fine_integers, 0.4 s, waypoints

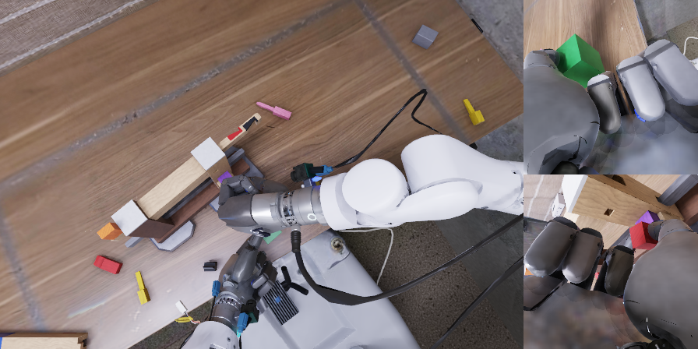R 508 -18 152, 71 -4 -70, -8 -100 -3, 15, tips -20 -152 232, -16 -170 231, -4 -138 138, 19 -142 130, 32 -145 124. L 408 -24 94, 28 -96 -4, -7 2 -100, 38, tips -50 144 230, -49 191 231, -18 138 131, 4 142 127, 22 144 123. Camera 386 2 768, 18 -11 -98, -54 -84 0
50757,-1836,15247,28875,-1350,12172,1465,-1975,-15182,23169,-1606,-17045,23131,-402,-13806,13842,1865,-14187,12997,3250,-14513,12392,40840,-2416,9444,-3697,21261,-20700,3815,-5026,14395,22968,-4899,19081,23092,-1839,13829,13060,431,14185,12704,2239,14449,12331

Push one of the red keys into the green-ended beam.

50786,-1740,15070,28874,-1337,12009,0,-1974,-15180,23170,-1605,-17046,23131,-402,-13806,13842,1865,-14187,12996,3249,-14514,12391,40884,-2371,9426,-3707,21235,-20687,0,-5050,14349,22983,-4883,19044,23086,-1840,13830,13060,431,14186,12703,2234,14466,12312
